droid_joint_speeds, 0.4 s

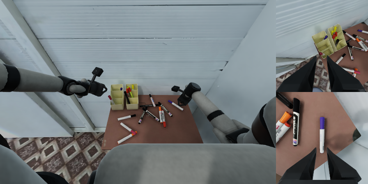R joints -10 26 -15 -98 -46 60 -75, 537 -250 56, 13 12 -98, 72 -70 1, 31. L joints -82 58 -109 -87 89 -3 -6, 517 267 224, 64 -31 -71, -43 -90 0, 29. Torso joints 703. Base. Camera 63 58 665, 70 0 -72, 0 -100 0

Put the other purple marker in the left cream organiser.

[0.01, -0.23, 0.09, 0.39, 0.00, -0.27, 0.23, 0.65, 0.00, 0.00, 0.00, 0.00, 0.00, 0.00, 0.00, 0.67, 0.000, 0.000, 0.000, 0.000]
